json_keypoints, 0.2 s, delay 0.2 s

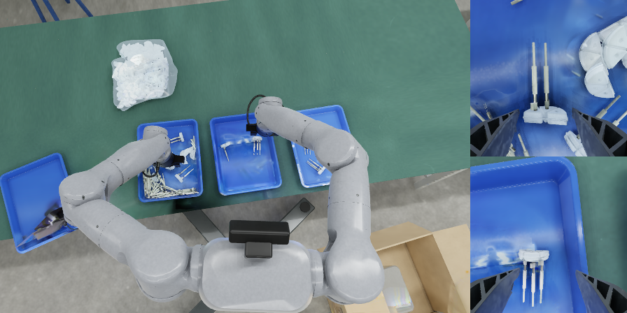R 511 -50 65, 13 0 -99, 2 -100 1, 52. L 374 315 23, 0 0 -100, -1 -100 0, 51. Camera -2 44 1268, 33 1 -94, 4 -100 0
{"right": {"points": [496.0, -49.4, 184.4, 510.3, -13.8, 65.1, 511.8, -85.6, 65.5]}, "left": {"points": [374.1, 315.3, 142.5, 373.5, 279.2, 22.6, 374.1, 350.6, 22.4]}}

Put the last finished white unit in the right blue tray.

{"right": {"points": [493.1, -35.0, 179.2, 508.3, 1.4, 60.2, 509.9, -71.4, 60.4]}, "left": {"points": [375.4, 314.3, 173.3, 374.8, 278.1, 53.3, 375.8, 350.4, 53.3]}}
